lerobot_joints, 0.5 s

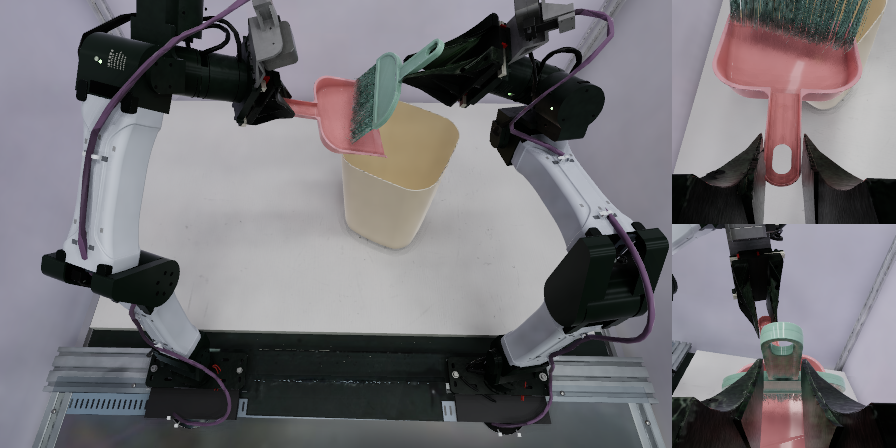R joints 9 95 86 75 -69 52, 326 -85 490, -1 95 32, 97 -7 22, 24. L joints -18 101 139 -77 43 47, 326 98 423, 34 -82 -46, -93 -22 -29, 27. Camera -122 13 835, 50 2 -87, 2 -100 -1
{"right_j1.pos": 9.3, "right_j2.pos": 95.1, "right_j3.pos": 86.0, "right_j4.pos": 75.5, "right_j5.pos": -69.4, "right_j6.pos": 51.6, "right_grip.pos": 24, "left_j1.pos": -17.6, "left_j2.pos": 100.7, "left_j3.pos": 139.3, "left_j4.pos": -77.2, "left_j5.pos": 43.5, "left_j6.pos": 47.0, "left_grip.pos": 28}

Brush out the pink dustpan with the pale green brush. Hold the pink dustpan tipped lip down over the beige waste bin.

{"right_j1.pos": 12.8, "right_j2.pos": 98.3, "right_j3.pos": 86.4, "right_j4.pos": 78.5, "right_j5.pos": -69.5, "right_j6.pos": 49.2, "right_grip.pos": 0, "left_j1.pos": -17.6, "left_j2.pos": 100.7, "left_j3.pos": 139.3, "left_j4.pos": -77.2, "left_j5.pos": 43.5, "left_j6.pos": 47.0, "left_grip.pos": 0}
